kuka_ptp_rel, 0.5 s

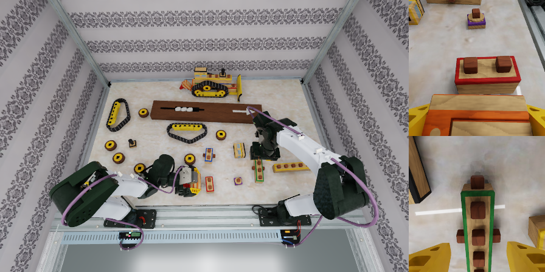R joints 17 83 55 -61 0 22, 225 -232 71, 1 0 -100, -6 -100 0, 46. L joints -40 82 10 35 38 26, 135 39 36, 3 -88 -48, -100 -3 -2, 63. Camera -102 2 848, 49 1 -87, -1 -100 -1

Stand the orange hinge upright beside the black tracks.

R: GRIP(46.0)
L: PTP_REL {A1 2.79, A2 -9.83, A3 10.72, A4 -24.18, A5 -0.96, A6 -9.45}
L: GRIP(22.3)
